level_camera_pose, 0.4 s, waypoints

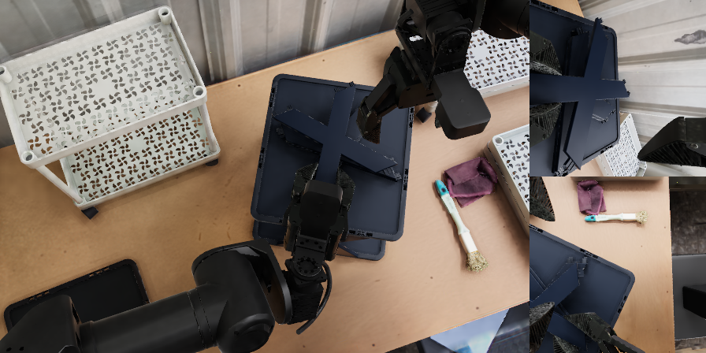R 209 841 352, 6 98 -20, -96 0 -27, 90. L 100 926 328, 21 50 84, 97 -1 -24, 32. Camera 1131, 0 95 33, 100 0 0
R552710338506598480404500473090 L525732332521550584597499476032

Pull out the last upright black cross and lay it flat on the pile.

R552710338506598480404500473088 L526733331522550584597499475000
